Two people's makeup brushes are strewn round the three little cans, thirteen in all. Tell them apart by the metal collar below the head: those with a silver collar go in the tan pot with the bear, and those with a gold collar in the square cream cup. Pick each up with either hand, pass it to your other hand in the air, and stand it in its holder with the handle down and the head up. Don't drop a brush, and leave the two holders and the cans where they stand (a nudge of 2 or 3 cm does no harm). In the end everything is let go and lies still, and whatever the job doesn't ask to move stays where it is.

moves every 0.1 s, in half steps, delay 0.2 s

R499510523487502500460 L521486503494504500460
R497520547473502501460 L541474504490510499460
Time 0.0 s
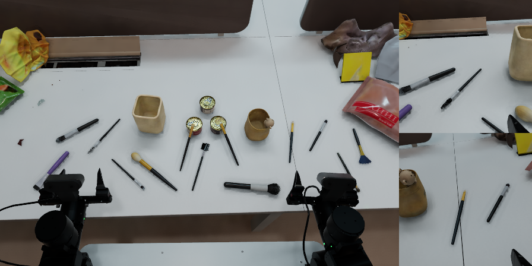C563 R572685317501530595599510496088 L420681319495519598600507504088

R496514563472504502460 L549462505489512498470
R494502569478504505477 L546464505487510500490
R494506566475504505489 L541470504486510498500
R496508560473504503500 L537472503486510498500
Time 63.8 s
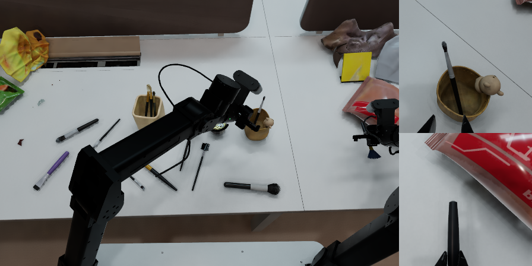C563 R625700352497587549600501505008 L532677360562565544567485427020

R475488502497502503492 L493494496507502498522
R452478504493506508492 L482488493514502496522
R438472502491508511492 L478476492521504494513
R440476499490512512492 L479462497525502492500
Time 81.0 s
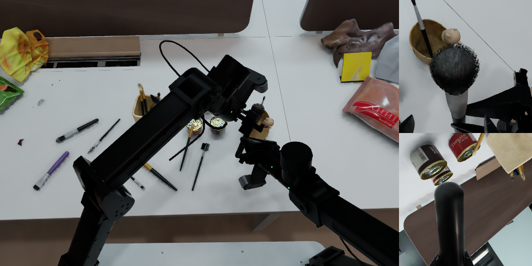C563 R527676340443536574422448465016 L527663343552584518566474430052

R493480508524480497490 L509508505
R496484505514490499490 L509508505501500498490
R497488503510498501490 L509508505501500498490
R499490504507500501490 L507506504501500498494
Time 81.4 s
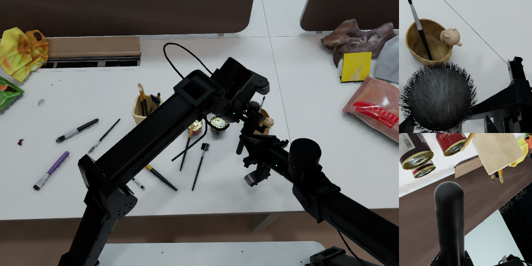C563 R526675341434529570427455449016 L529665344552584518566474429049

R499490504507500501490 L506506502
R500494503 L509506502
R500494503 L506504502501500498460
L504500501501500498460
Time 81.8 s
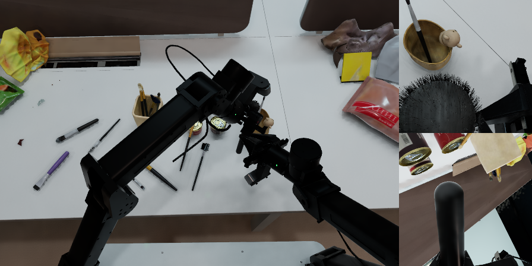C563 R525674341434527570427456448016 L530667344552584518566474429043

L502498501501500498471
L500496503501498498482
L500496503501498498482
L500496503501498498482
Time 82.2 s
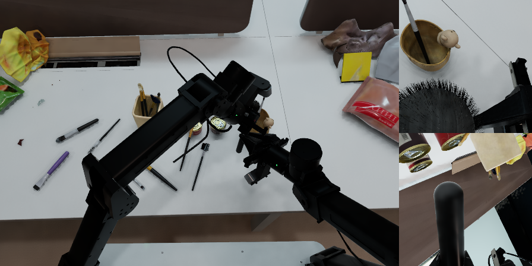C563 R526674341434527570427456448016 L531668344552583517565474429019

L500494503
L500496503
L500496503
L500496503
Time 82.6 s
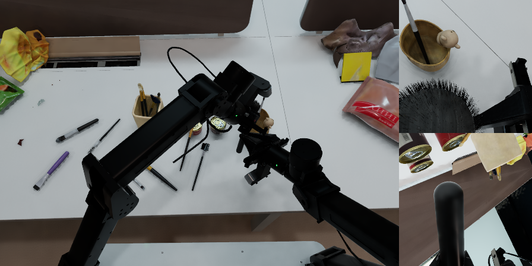C563 R526674341434527570427457448016 L531668344552583518565474429019

L499496502
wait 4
R498500499500500500518
R498500499500500500518
R514494480498500499515
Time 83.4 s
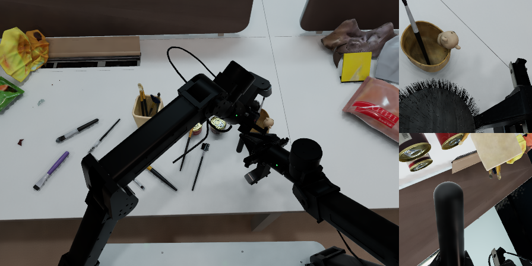C563 R526673341434526570427457447016 L531668344553583518566474429019

R531490464
R532496456487506510500 L508478509510502498490
R522508459476510519500 L514456520521500494490
R516508463468516525500 L521446531529498491490
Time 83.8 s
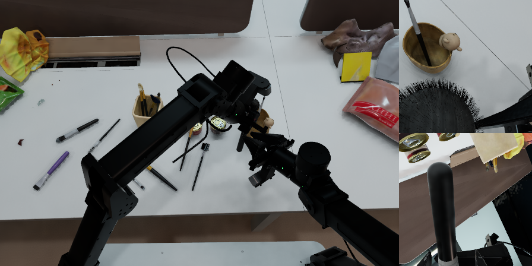C563 R529669338434524571427456447032 L531667345553583519566474430019

R513506466465518528500 L525450532531498492490
R510506469465520528500 L530448542532498490490
R509510471465520528500 L533454547532498490490
R507510474465520528500 L535498548529498491490
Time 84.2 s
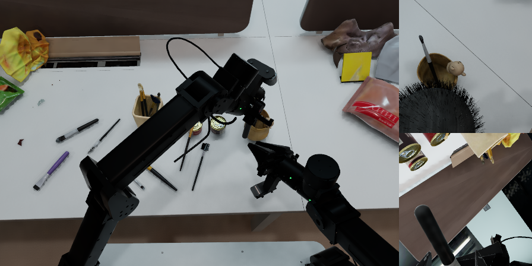C563 R531667331436523573432438460032 L534658350557575534566482427019

R507512474465520528500 L535526548528500492490
R505512475465520528500 L533538547532500490490
R505512478465522528500 L529532543534498487490
R504512480465522528500 L522532532525498490490
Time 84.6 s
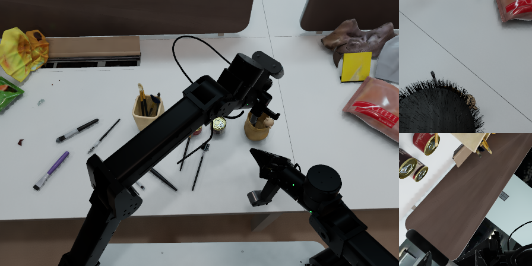C563 R531666326439524576442421479032 L540660359560566546567491426019

R506510481465522528500 L518530526512500492490
R506506484467522530500 L513530516501502496507
R506506484467522530500 L508544512493502499500
R505506485468520528500 L503554508489502501500
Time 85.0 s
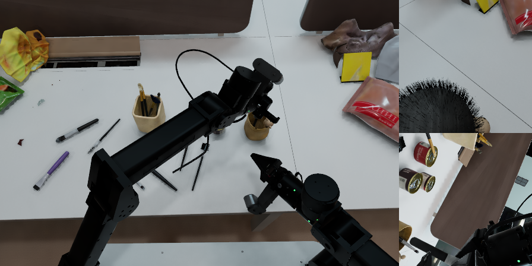C563 R531666321443528577457410501032 L543666364562557554567496426019

R506508487468520528500 L506548505489502501500
R505508488468522528500 L506540505490502499500
R505506488468522528500 L506536505490502499500
R505506488468522528500 L505532504490502499500
